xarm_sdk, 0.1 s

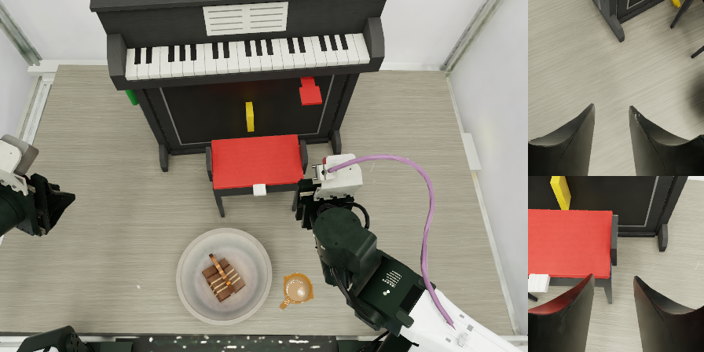R 285 -142 230, 96 12 -24, 12 -99 0, 40. L 258 289 248, 79 -36 -50, -42 -91 0, 35. Camera 12 -44 826, 43 -2 -90, 0 -100 2
right.set_servo_cartesian([285.0, -141.9, 229.6, 179.1, -76.4, 8.0])
right.set_gripper_position(392)
left.set_servo_cartesian([258.3, 288.8, 248.1, -179.5, -59.9, -25.1])
left.set_gripper_position(342)

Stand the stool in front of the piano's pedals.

right.set_servo_cartesian([276.2, -150.5, 227.8, 177.3, -75.7, 8.3])
right.set_gripper_position(394)
left.set_servo_cartesian([258.2, 288.7, 248.1, -179.7, -59.8, -25.0])
